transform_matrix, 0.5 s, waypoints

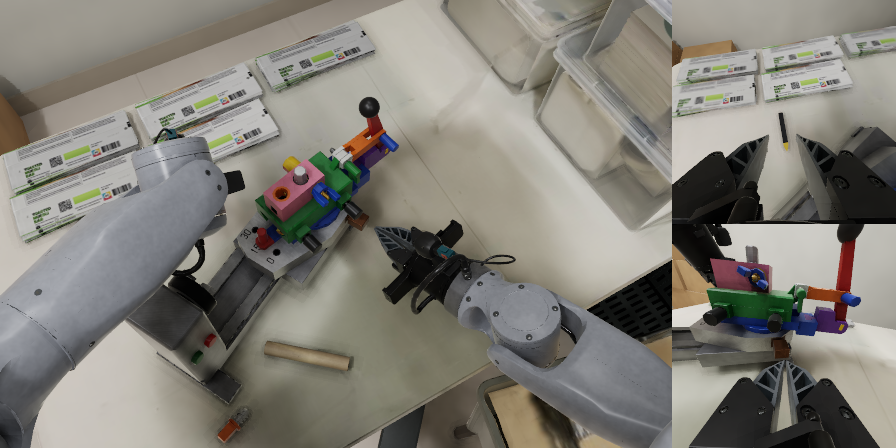R 411 -205 70, 91 24 -34, 28 -96 9, 1. L 576 14 90, 51 -3 -86, -14 -99 -5, 33. Camera 117 23 809, 41 -21 -89, -47 -89 0
right matrix: 0.299 0.282 0.912 0.411 0.176 -0.955 0.238 -0.205 0.938 0.090 -0.336 0.070; gripper: 0.001
left matrix: 0.847 -0.144 0.511 0.576 -0.151 -0.988 -0.028 0.014 0.509 -0.054 -0.859 0.090; gripper: 0.033

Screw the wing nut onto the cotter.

right matrix: 0.299 0.282 0.911 0.411 0.177 -0.955 0.238 -0.205 0.938 0.090 -0.336 0.071
left matrix: 0.890 0.021 0.456 0.578 0.018 -1.000 0.012 0.014 0.457 -0.003 -0.890 0.061; gripper: 0.034
